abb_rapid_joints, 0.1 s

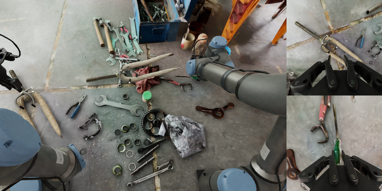R joints -80 -119 -101 -50 90 -72, 619 -417 -2, 0 0 -100, 99 -17 0, 28. L joints -51 -87 -111 -72 90 54, 427 570 181, -1 0 -100, -26 -97 1, 48. Camera 12 -6 880, 47 -4 -88, -2 -100 4
T_ROB_R: MoveAbsJ [-80.3,-118.9,-101.3,-50.0,90.1,-71.5], vmax, fine, tool0;
T_ROB_R: g_MoveTo 28.1;
T_ROB_L: MoveAbsJ [-50.5,-86.5,-111.1,-72.4,90.2,53.8], vmax, fine, tool0;
T_ROB_L: g_MoveTo 48.3;

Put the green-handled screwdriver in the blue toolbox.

T_ROB_R: MoveAbsJ [-80.3,-117.6,-100.7,-51.7,90.1,-71.5], vmax, fine, tool0;
T_ROB_R: g_MoveTo 0.0;
T_ROB_L: g_MoveTo 48.2;
